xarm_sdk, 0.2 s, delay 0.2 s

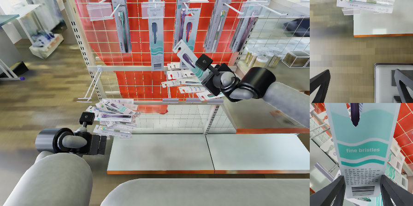R 564 -148 922, 81 19 -55, 52 -65 55, 46. L 360 309 755, 44 8 -89, 0 -100 -9, 89. Base. Camera 64 59 1296, 70 0 -72, 0 -100 0
right.set_servo_cartesian([564.0, -148.4, 921.9, 135.0, -38.7, 71.0])
right.set_gripper_position(431)
left.set_servo_cartesian([359.8, 308.7, 755.4, -174.2, -26.1, -2.6])
left.set_gripper_position(842)
base.move(0.0, 0.0, 0.0)

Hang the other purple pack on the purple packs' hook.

right.set_servo_cartesian([565.1, -127.2, 927.4, 135.0, -52.3, 62.7])
right.set_gripper_position(415)
left.set_servo_cartesian([359.7, 308.7, 755.2, -174.2, -26.1, -2.6])
